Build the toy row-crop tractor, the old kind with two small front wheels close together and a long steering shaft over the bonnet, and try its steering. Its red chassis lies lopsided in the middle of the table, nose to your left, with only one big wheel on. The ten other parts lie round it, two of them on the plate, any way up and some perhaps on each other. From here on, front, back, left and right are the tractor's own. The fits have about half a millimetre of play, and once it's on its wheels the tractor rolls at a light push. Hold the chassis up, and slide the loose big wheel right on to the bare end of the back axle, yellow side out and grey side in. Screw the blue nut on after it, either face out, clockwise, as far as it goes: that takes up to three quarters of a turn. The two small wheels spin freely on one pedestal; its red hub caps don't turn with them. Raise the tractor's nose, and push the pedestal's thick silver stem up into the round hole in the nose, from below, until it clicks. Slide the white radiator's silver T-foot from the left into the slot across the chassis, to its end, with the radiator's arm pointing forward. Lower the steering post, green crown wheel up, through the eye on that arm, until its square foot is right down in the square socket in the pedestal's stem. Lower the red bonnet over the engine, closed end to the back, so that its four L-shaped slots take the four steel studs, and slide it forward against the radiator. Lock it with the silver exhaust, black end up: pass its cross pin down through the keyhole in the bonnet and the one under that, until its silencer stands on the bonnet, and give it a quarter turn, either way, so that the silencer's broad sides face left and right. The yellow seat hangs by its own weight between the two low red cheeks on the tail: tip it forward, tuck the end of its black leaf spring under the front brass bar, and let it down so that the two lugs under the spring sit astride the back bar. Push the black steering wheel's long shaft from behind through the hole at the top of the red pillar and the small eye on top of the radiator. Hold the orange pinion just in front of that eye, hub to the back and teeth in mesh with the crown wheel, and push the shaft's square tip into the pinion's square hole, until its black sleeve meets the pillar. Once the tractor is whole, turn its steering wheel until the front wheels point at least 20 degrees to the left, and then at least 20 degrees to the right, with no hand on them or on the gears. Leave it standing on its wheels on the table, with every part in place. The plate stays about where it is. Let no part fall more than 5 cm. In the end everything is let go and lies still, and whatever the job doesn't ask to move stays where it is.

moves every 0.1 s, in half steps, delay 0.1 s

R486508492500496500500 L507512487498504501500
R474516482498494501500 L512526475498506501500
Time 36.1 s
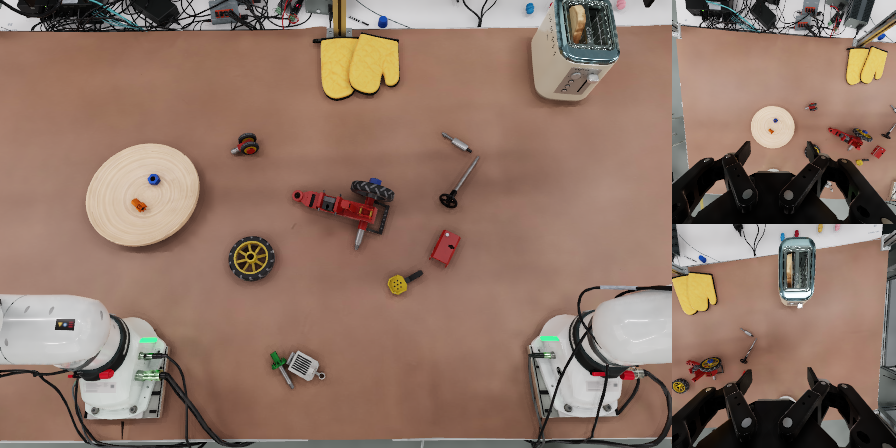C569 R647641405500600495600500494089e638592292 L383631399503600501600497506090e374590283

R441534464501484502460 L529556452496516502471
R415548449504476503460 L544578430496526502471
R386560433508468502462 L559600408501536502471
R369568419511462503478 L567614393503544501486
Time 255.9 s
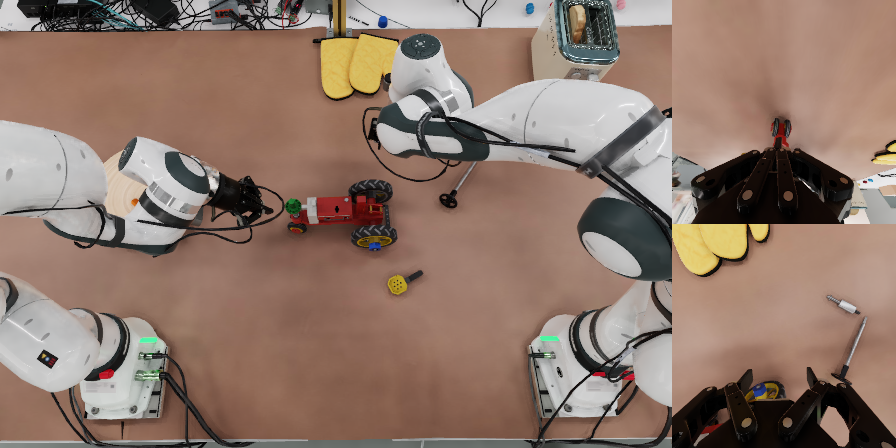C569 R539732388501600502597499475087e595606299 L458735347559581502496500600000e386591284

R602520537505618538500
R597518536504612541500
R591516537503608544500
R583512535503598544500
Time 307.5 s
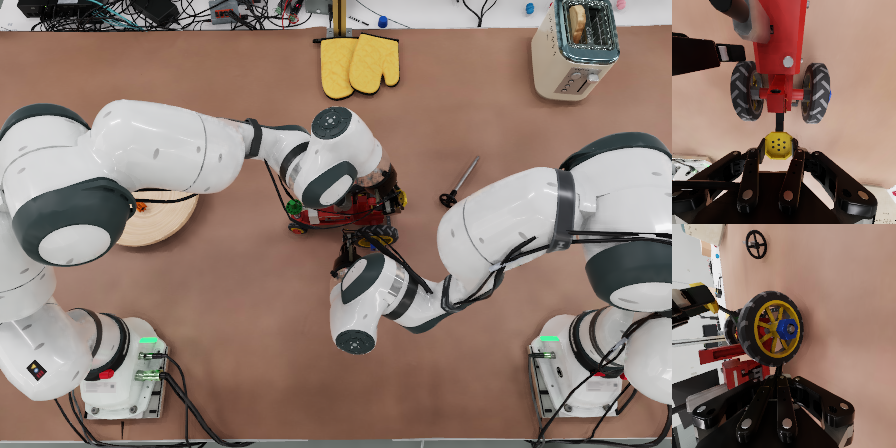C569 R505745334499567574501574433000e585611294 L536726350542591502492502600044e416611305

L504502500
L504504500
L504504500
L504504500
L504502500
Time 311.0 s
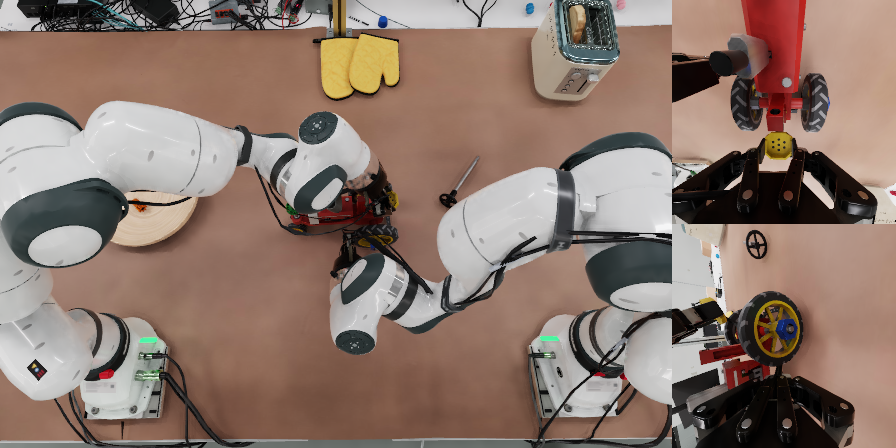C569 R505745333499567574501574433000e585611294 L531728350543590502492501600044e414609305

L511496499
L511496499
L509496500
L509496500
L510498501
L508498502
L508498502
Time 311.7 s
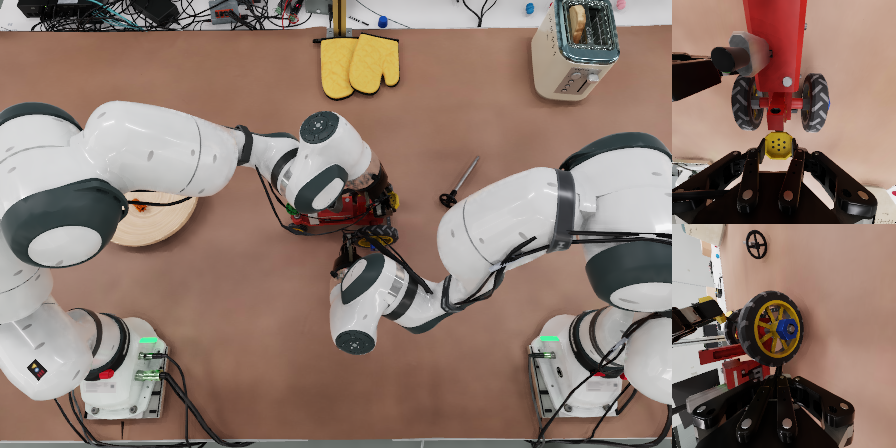C569 R505745333499567574501574433000e585611294 L532728350543590502493502600044e414609305

L508498502
L506500503
L505502502
L504504503
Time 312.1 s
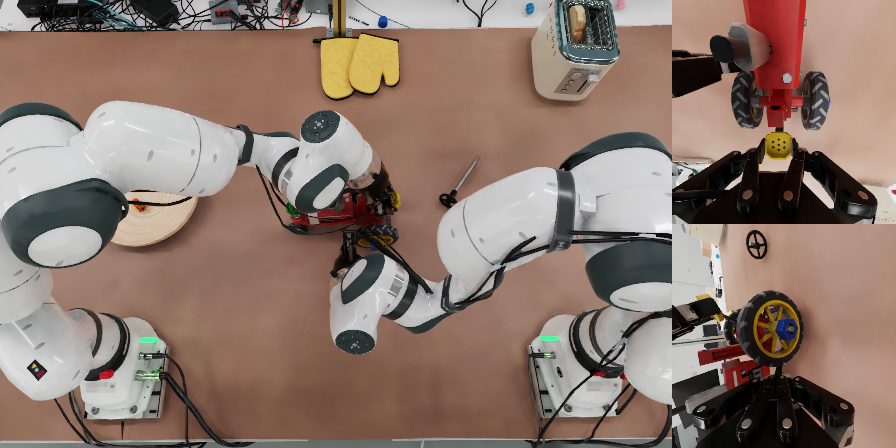C569 R506745334499567574501574433000e585611294 L532727350543590502493502600044e415609305

hold
hold
hold
L496504502
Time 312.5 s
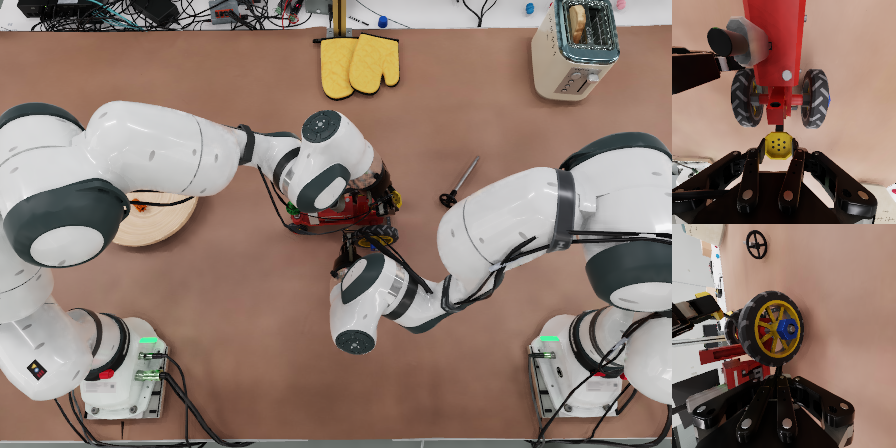C569 R506745334499567574501574433000e585611294 L533727350544590502493502600044e415610305

L496504502
L496504500
L493506499
L493506499
L493506499
L493506499
L493506499
L493506499
L493506499
L493506499
L494504501
L496502500
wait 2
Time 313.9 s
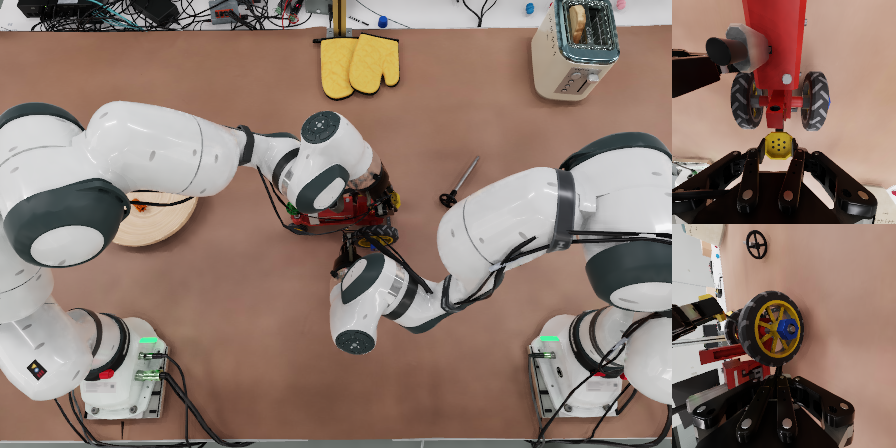C569 R506745334499567574501574433000e585611294 L532728350543590502493502600044e415610305

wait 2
L500502500
L500506500
L502508499
L504510500
L507512501
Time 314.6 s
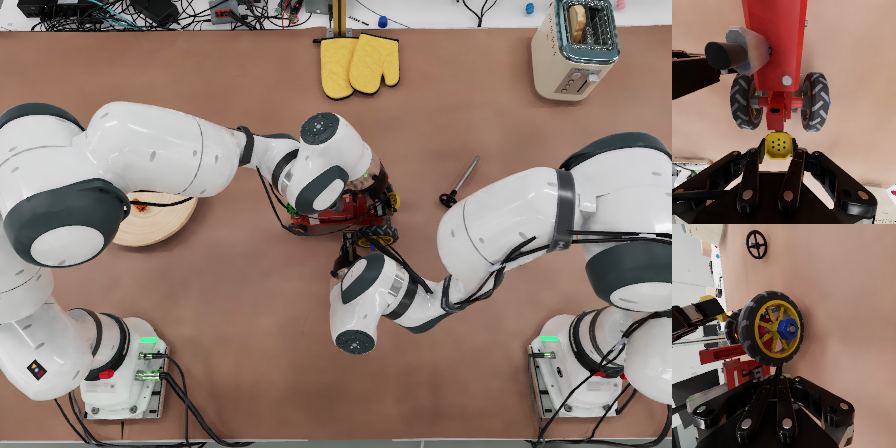C569 R506745334499567574501574433000e585611294 L532728350543590502492501600044e415610305

L510514501
L510516501
L513518502
L513518502
L512518500
L512518500
L512518500
L510518501
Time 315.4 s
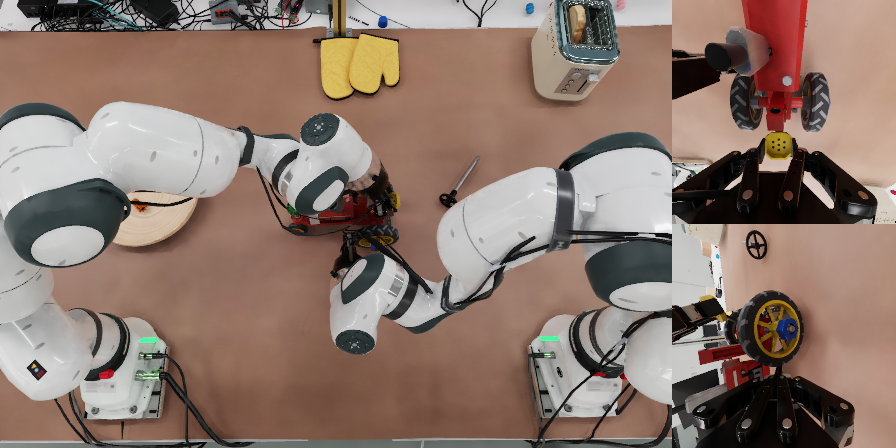C569 R506746334499567574501574433000e585611294 L532728350544590502492501600044e415610305

L510518501
L505516502
L503512501
L497508499
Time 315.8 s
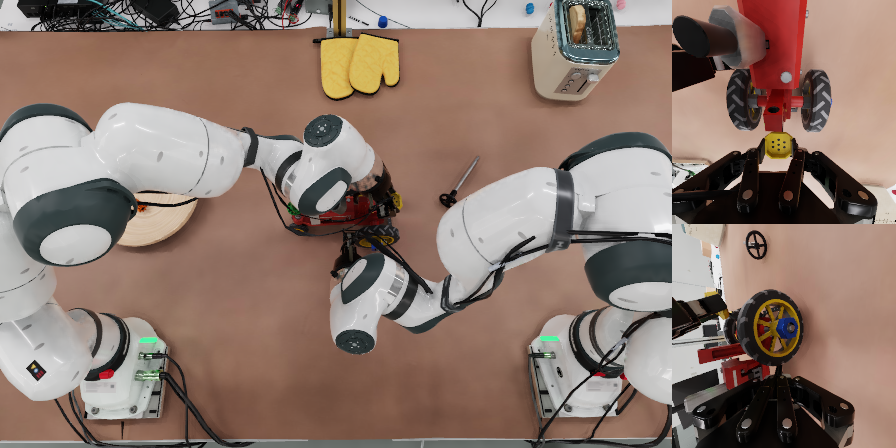C569 R506746334499567574501574433000e585611294 L534730350544590502493501600044e416611306

L495504498
L493502499
L493502499
L493502499
L493502499
L493502499
L493502499
L493502499
L493502499
L493502499501500502516
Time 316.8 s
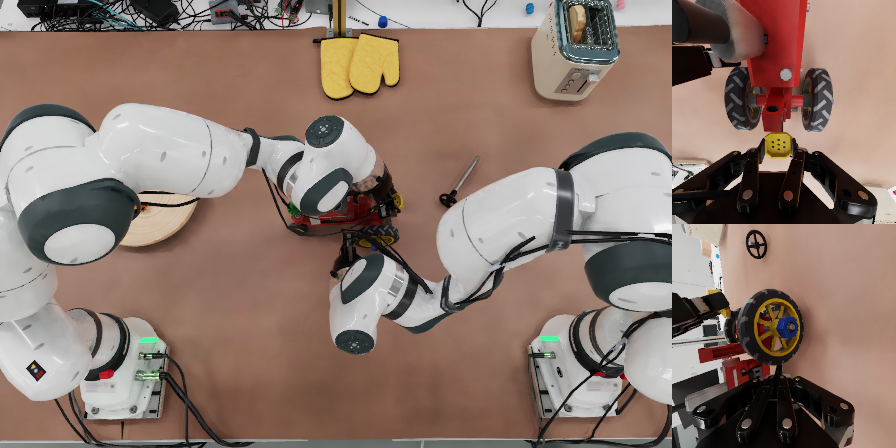C569 R505745334499567574501574433000e585611294 L535730350544590502493501600044e417612306

L493502499501500502516
L493502499501500502516
L493500499501500502512
L502486499
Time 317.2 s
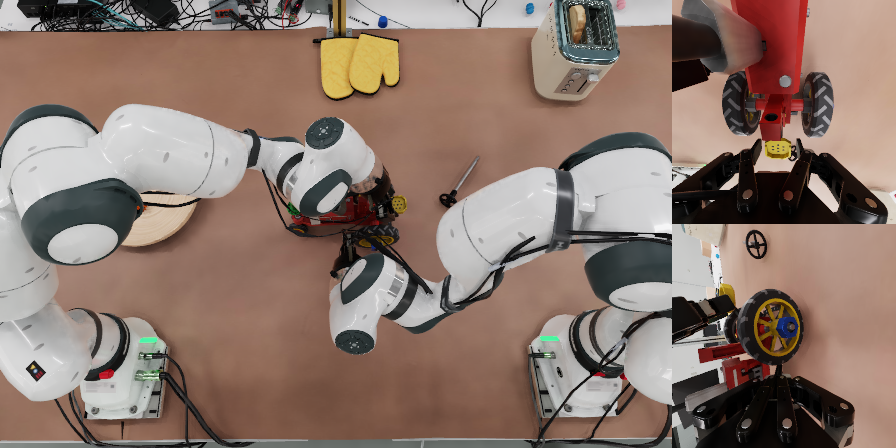C569 R505745334499567574501574433000e585611294 L533733350543590502493501600060e417612306

L505474497
L506472499
L504474498
L502480499
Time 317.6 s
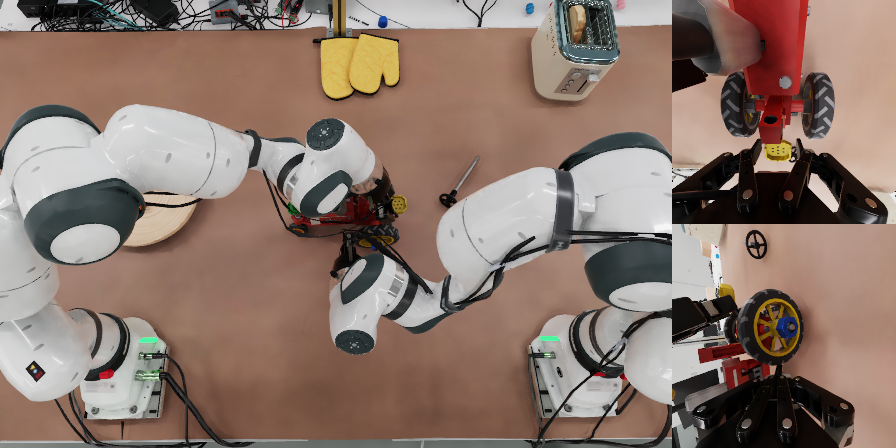C569 R505745334499567574501574433000e585611294 L534733350543590502493501600060e418613306

L497486499
L495496496
L493502495
L493506495
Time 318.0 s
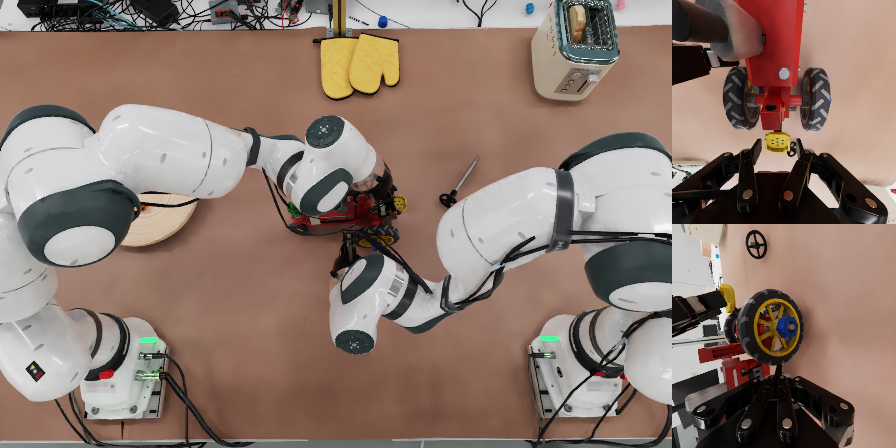C569 R505745334499567574501574433000e585611294 L535730351544590503492500600060e417612305

L493504495
L494502497
L496500497
hold
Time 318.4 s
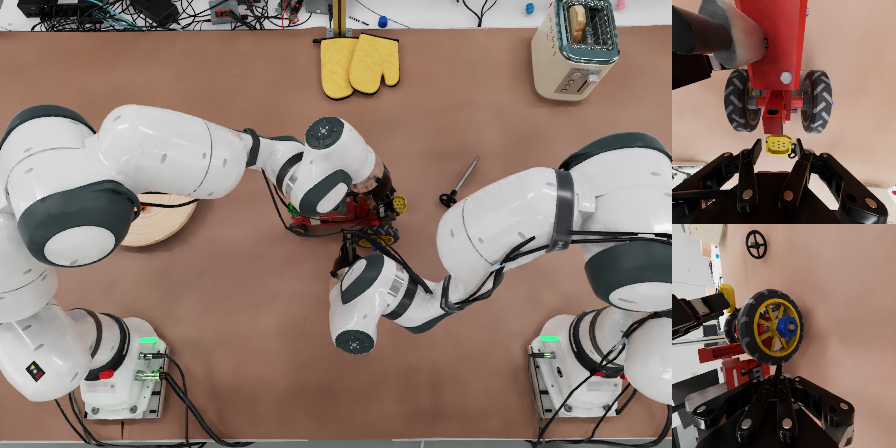C569 R505745334499567574501574433000e585611294 L534731350543590503493500600060e417612305

hold
hold
hold
hold
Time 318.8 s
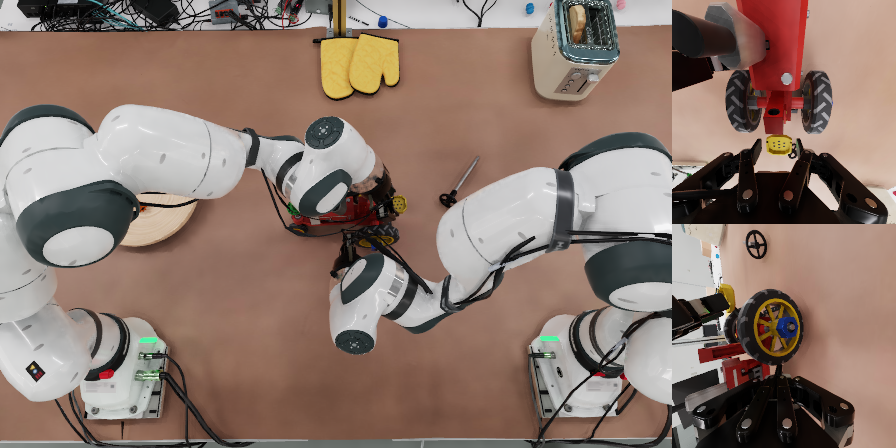C569 R505745334499567574501574433000e585611294 L534730350543590503493500600060e417611305

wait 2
R494496497 L496492502
R490494494 L495484503
R482476480501498502500 L481456506
R480460468 L468430508502498499500
R491424466500506509540 L438402511500494500500
R504392470501514515540 L410384510497490504500
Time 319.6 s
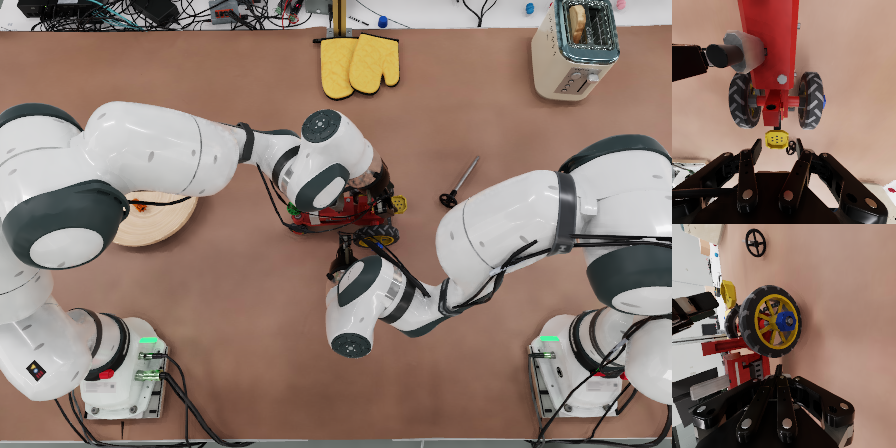C569 R503743331498568574500574432001e585610292 L532725352543590504492500600060e413608303

R529372495496534530540 L376386511493484508500
R553368517492552543540 L353394510490480510500
R573388533486572558534 L334418509487474514500
R581414540481584570522 L326438511485472515500
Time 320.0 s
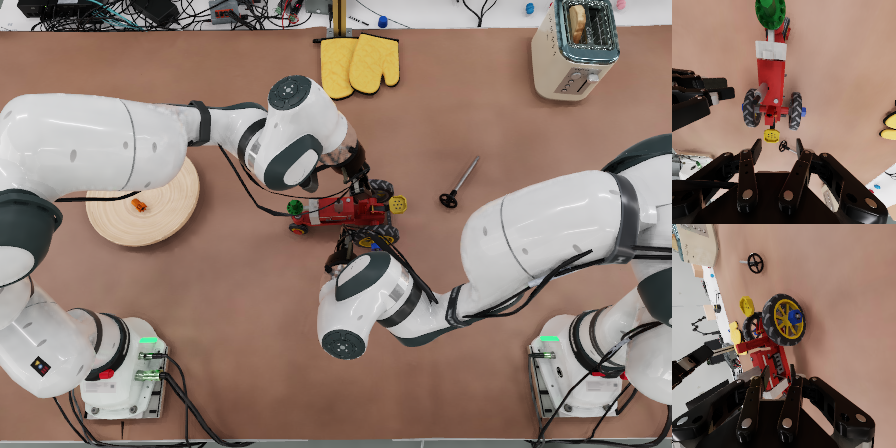C569 R504726329502571571476569432044e594603287 L514709355538593504485502599060e401598294

R581442540479592573510 L323470510486470517500
R579460541479598573500 L326492511485470515500
R575472541481604570500 L349516507489472513500
R571478539483608569500 L370528505490476510500
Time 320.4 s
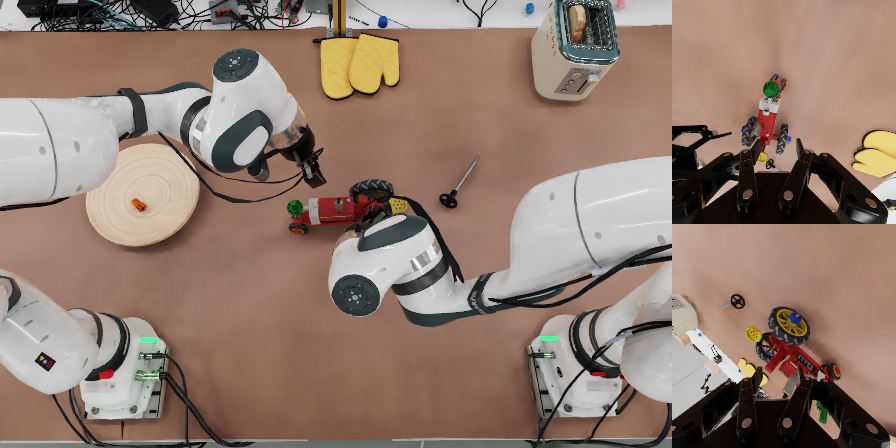C569 R514716335507580559425543450060e606596284 L486704358526596503469506595060e389591284

R569484538484610563500 L415528503492482507500
R568486536485612561500 L451520502496488502500
R569488538489614554500 L484508504
R567490539488618550500 L503498505
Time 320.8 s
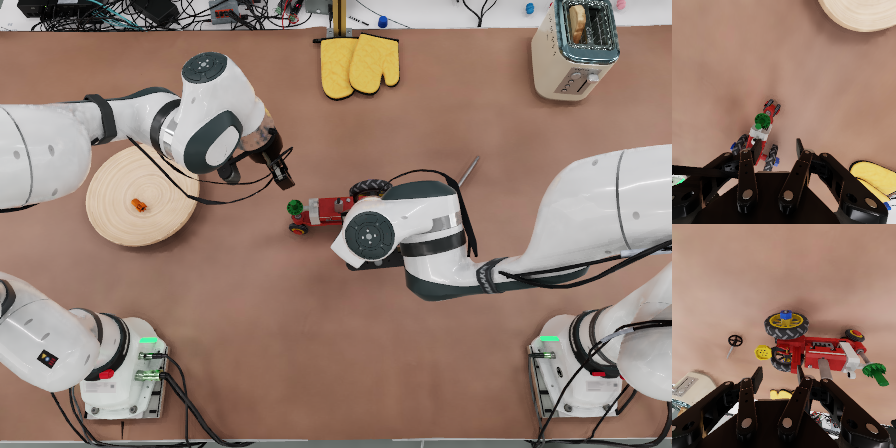C569 R522713341510588546401512500060e613593282 L470709358521598501460508591060e384590280

R567494539490620544500 L511492508
R567498539490622540500 L512490509
R568500540493624533500 L512490509
R569502540495626528500 L512490509
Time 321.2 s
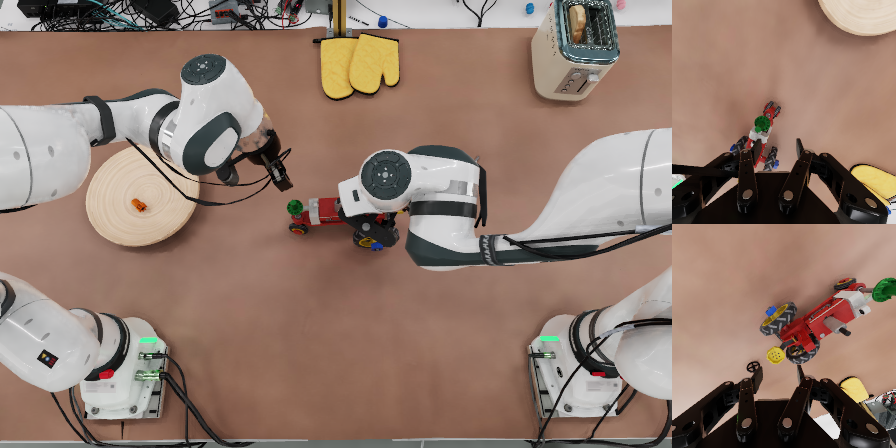C569 R531712346513594531419492558060e617592283 L470710358520598501459508591060e384590280

R569502540495628521500 L510492506
R566502541495628516500 L509496504
R564504542497628511500 L507498501
R561508544497630506500 L506500499
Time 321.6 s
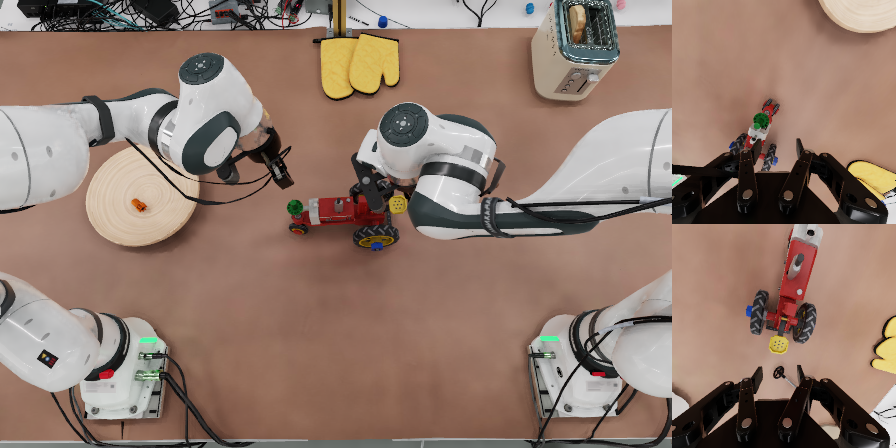C569 R540713352517597517473488596060e619592284 L470709359522598502459507591060e384590279

R558516544498630501500 L506500499
R556524544498630496500 L504500500
R553534546499630489500 L504500500
R554540548499630485500
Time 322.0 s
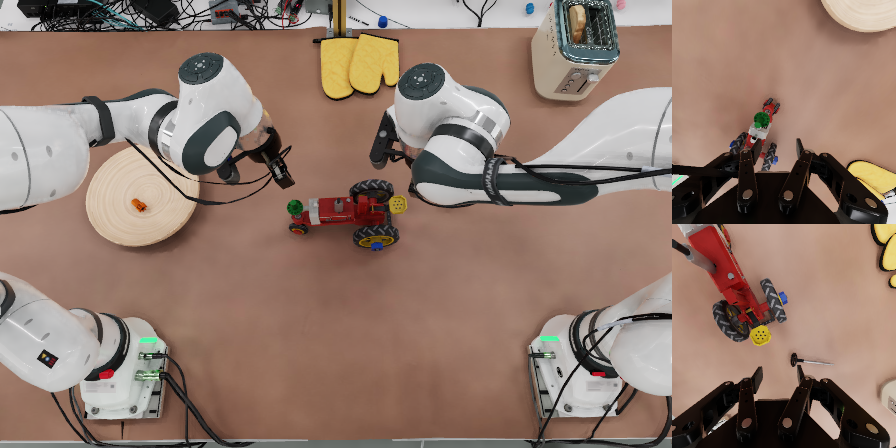C569 R550713357521598503539489592060e619593288 L471708359522598502458508591060e384590279

R552546549500630479500
R553548551501630477500
R553556551503628471500
R555560550504628466500
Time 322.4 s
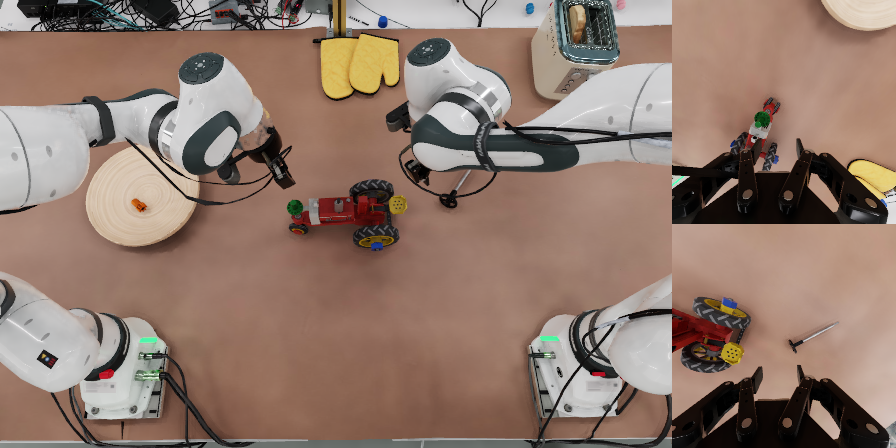C569 R558718363525596488586484548060e616595295 L471708359522597502459507591060e384590279

R557578546505624459500
R558592544505622454500e457564601
R548604538506608456500e457568601
R541610533505596459500
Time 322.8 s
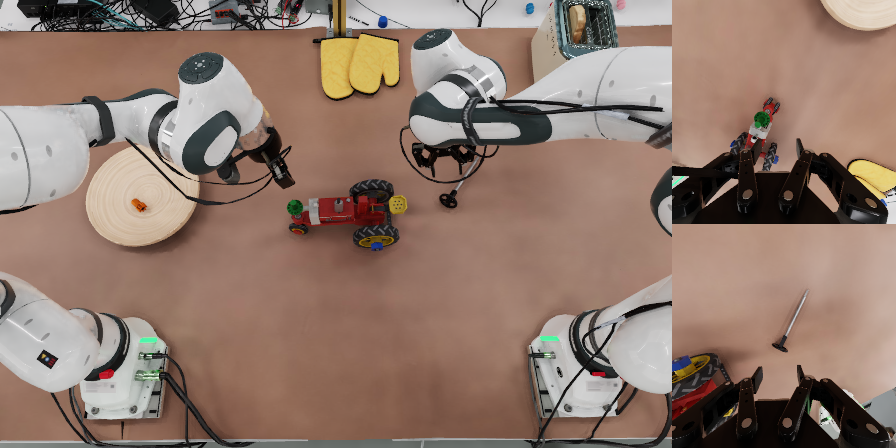C569 R567727368529592473593467488060e611601305 L471708359522597502459507591060e384590279

R524590523502570470500
R513570516502548478500
R507540512501528486500
R505518509501516490500
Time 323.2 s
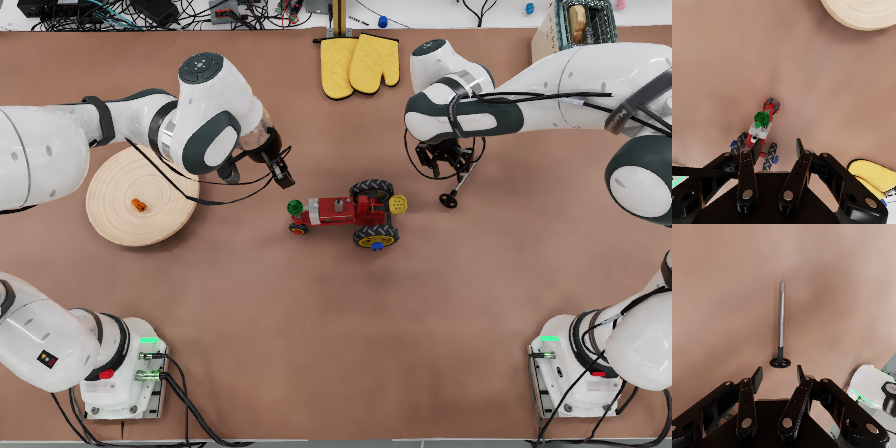C569 R571740371531588464579456458060e606608314 L471708359522597502459507591060e384590279

R505506509501510493500
R507504508501508493500
R509506504499508494500
R509508504500506496500
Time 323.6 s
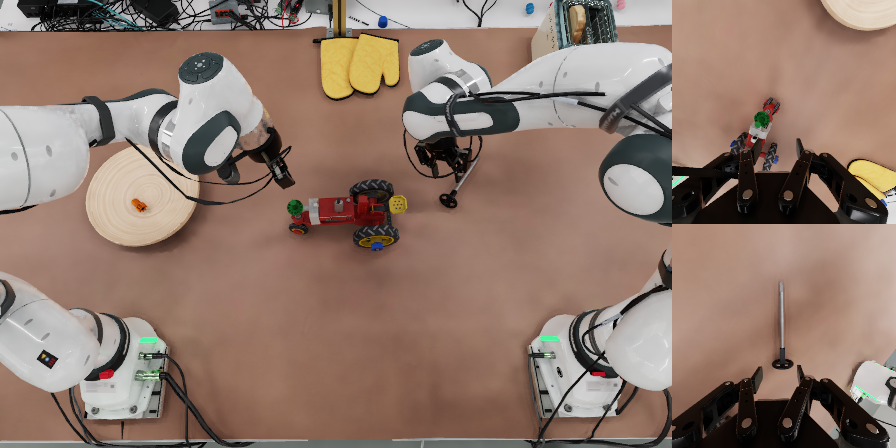C569 R570740371531588464576455454060e606609315 L471708359522597502459507591060e384590279

R509510504
R506508503
R504506503
hold
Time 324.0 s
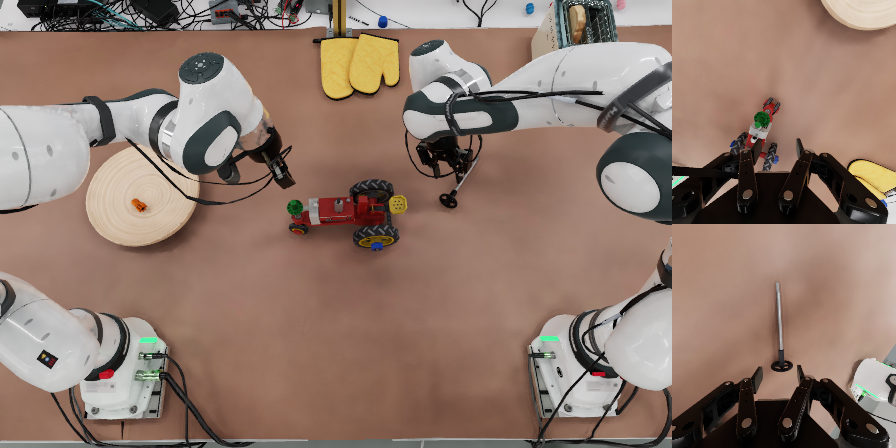C569 R571741372531587463575453453060e606610316 L471709359522597502459508591060e384590280

hold
hold
hold
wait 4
R503500496501498497468
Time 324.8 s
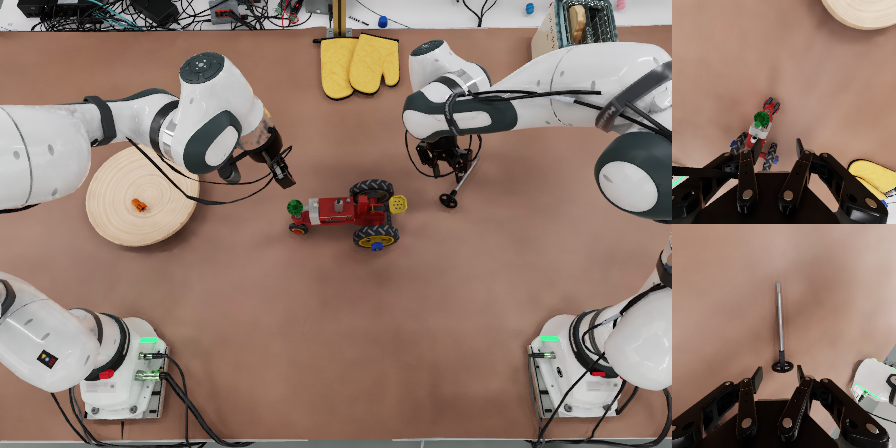C569 R571742372531587463575453453060e605610317 L471709359522597502459508591060e384590280

R505504493501498497468
R511514487501498497470
R518526483504498498485
R526544477
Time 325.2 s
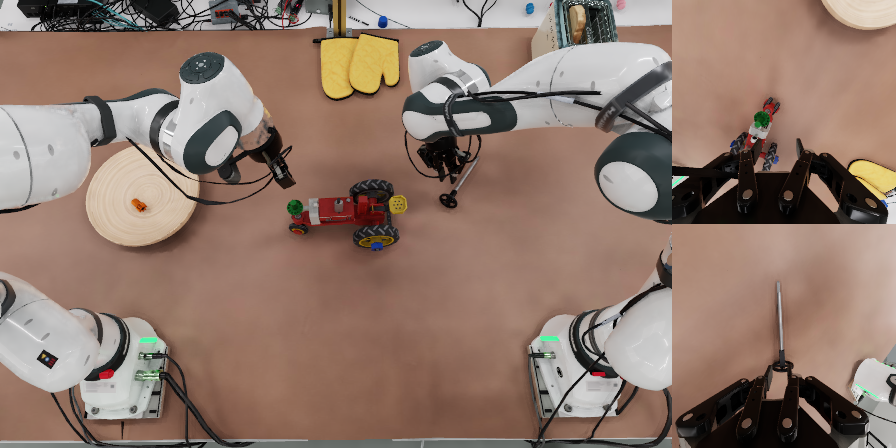C569 R571742371531587463575453453028e605610317 L471709359522597502459508591060e384590280

R529558473
R529564473
R527566478
R522554486
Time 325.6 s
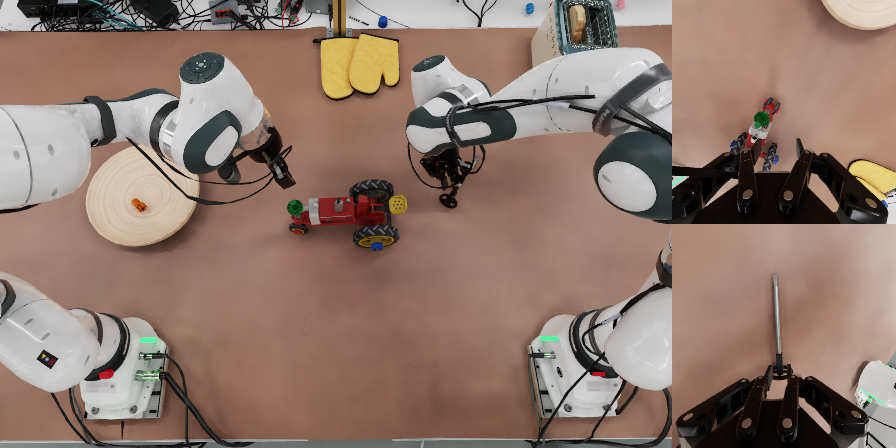C569 R574749368532587463575453453027e605611317 L471709359522597502459508591060e384590280

R519542492
R514528497
R512518500505500502500
R511512503
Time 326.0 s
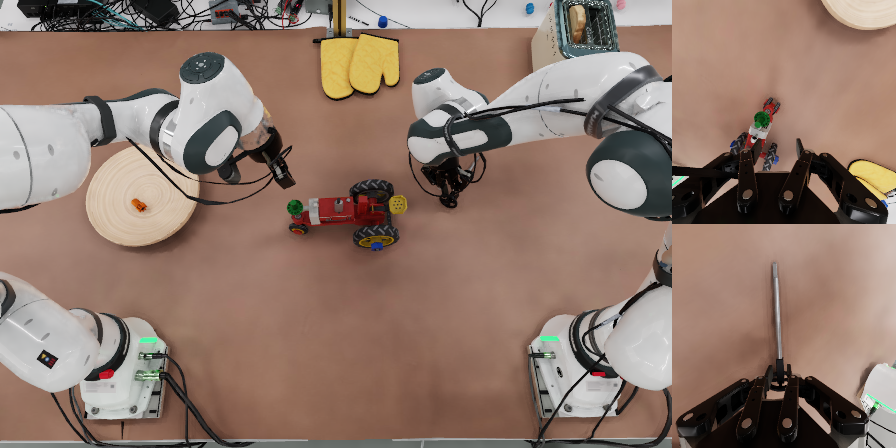C569 R575754366532587463575453453027e604612318 L471709359522597502459508591060e384590280

R511508503
R512506500
R512506500
R512506500
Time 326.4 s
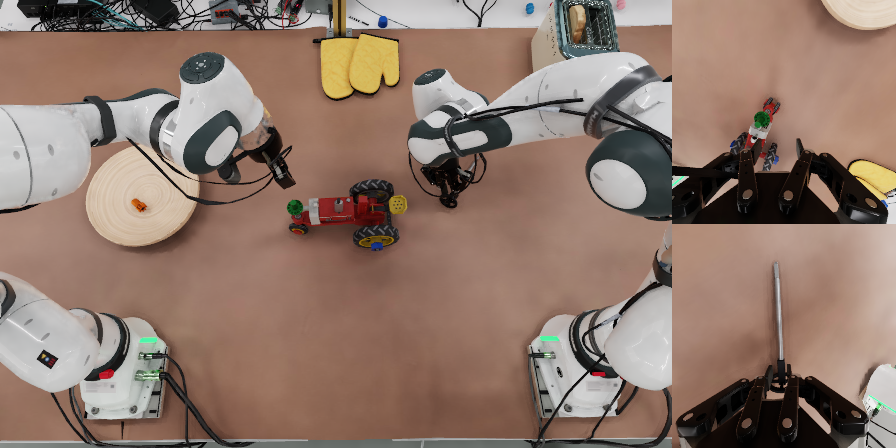C569 R575755366532588464575453453027e604612318 L471709359522597502459508591060e384590280

R512504500
R509500500
R506496499
R502494499
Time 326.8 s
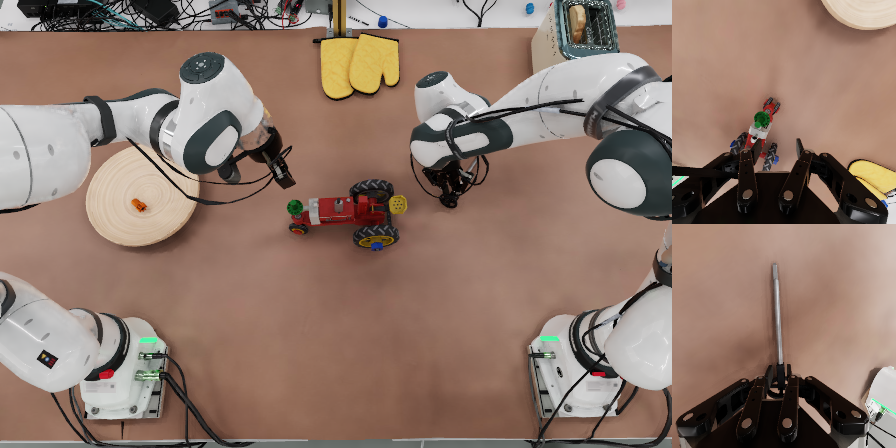C569 R577757366532588465575454452027e604612319 L471709359522597502459508591060e384590280

R499492498
R499492498
R499494498
hold
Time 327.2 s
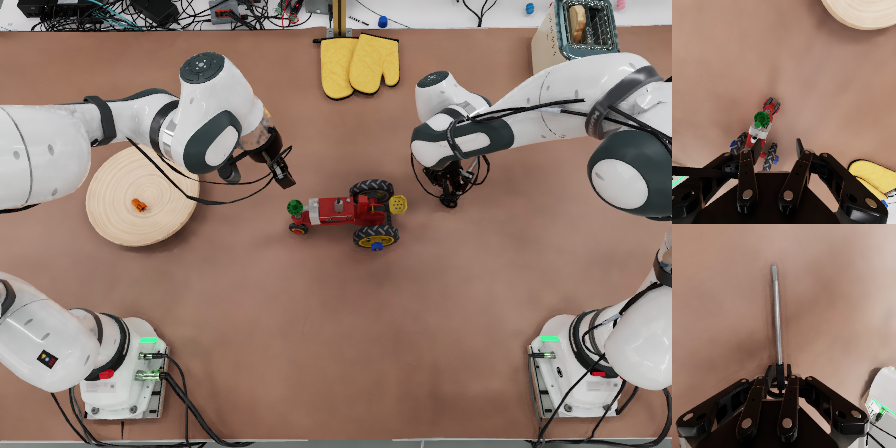C569 R577756366531588465575454452027e605612318 L471709359522597502459508591060e384590280

hold
hold
hold
hold
R500502500499500498472
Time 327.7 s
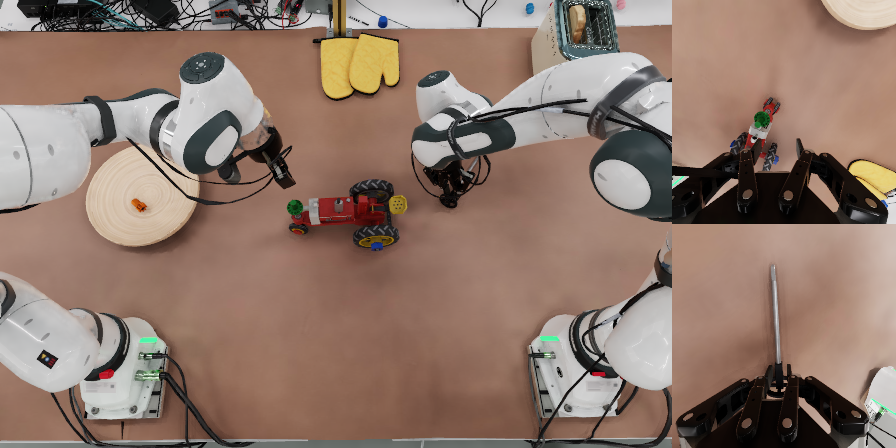C569 R577756366531588465575454452027e605611318 L471709359522597502459508591060e384590280

R500502500499500498472
R500502500500500500474
R499502498500500500487
R499502498500500500487
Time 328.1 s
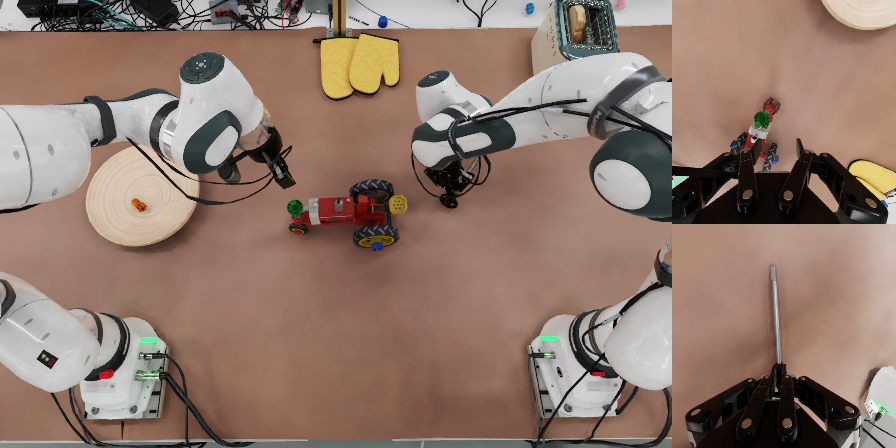C569 R577756366532588465575454452012e605611318 L471709359522597502459508591060e384590280

R498502501500500500487
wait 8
R496492502 L482504501498502501500
R496484505 L466508500499504503500
R496466505 L426518502500514504517
R496448505 L391528500502522504517
R501442502 L352538501503534505517
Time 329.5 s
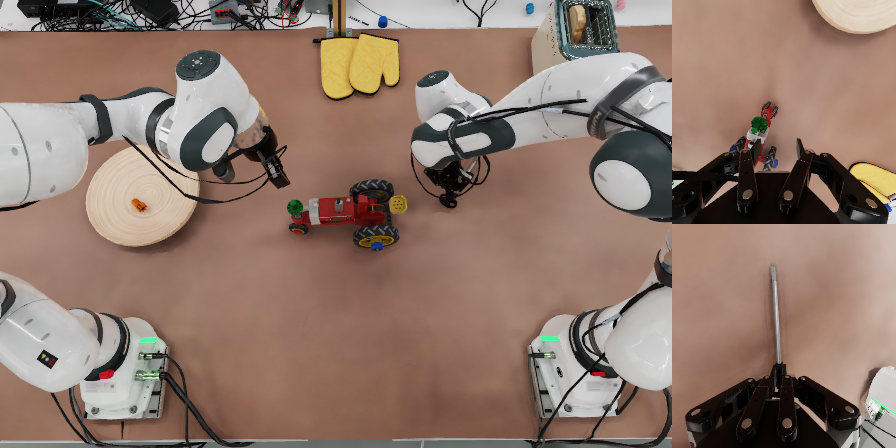C569 R576755366531588465575455452012e605611317 L466710360521598500463508593067e383590280

R504440498 L328542498506540506500
R504454495 L321542507506546506500
R506470494 L323540514507550505500
R505482493 L330542527507552505500
